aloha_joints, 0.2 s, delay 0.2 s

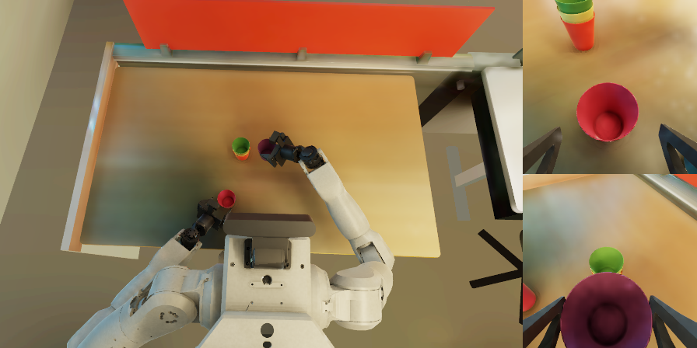R joints -12 -29 28 111 -13 -43 36, 538 -17 244, 41 74 -54, 87 -49 -1, 79. L joints -41 46 -12 -129 27 17 -6, 324 176 122, 72 -44 -54, -52 -85 0, 89. Camera 54 18 1423, 30 -1 -95, 1 -100 1
[-0.723, 0.806, -0.212, -2.248, 0.469, 0.304, -0.099, 0.99, -0.204, -0.512, 0.490, 1.940, -0.228, -0.758, 0.633, 0.87]

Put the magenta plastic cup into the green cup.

[-0.687, 0.803, -0.244, -2.221, 0.472, 0.288, -0.108, 1.00, -0.201, -0.511, 0.491, 1.944, -0.226, -0.756, 0.621, 0.83]
